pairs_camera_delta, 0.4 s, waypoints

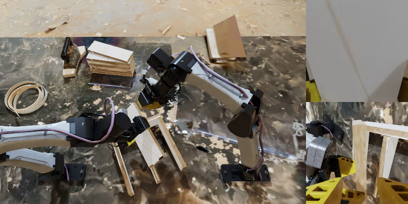R -27 18 711, -58 66 47, 67 7 74, 39. L -50 118 717, 63 8 77, 62 -65 -44, 79. Camera 859, -1 -52 -85

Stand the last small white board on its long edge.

R: position x=-2 y=+0 z=+0 rotation rx=+0.1 ry=-0.4 rz=+0.0 grip=+1 | L: position x=+2 y=-3 z=-6 rotation rx=+0.5 ry=+1.3 rz=-0.8 grip=-13
